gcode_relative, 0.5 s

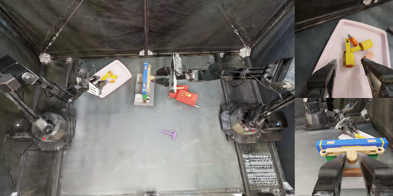R 196 -24 163, 11 96 -27, 99 -12 -2, 19. L 268 249 20, 66 -58 -49, -57 -80 18, 49. Camera -171 24 869, 35 -2 -94, -4 -100 1

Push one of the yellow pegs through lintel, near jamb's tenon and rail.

T1 G91 G1 X0.0 Y0.0 Z0.0 A0.0 B0.0 C0.0 S0.0
T2 G91 G1 X0.0 Y0.4 Z0.1 A-0.2 B-0.2 C0.4 S7.1
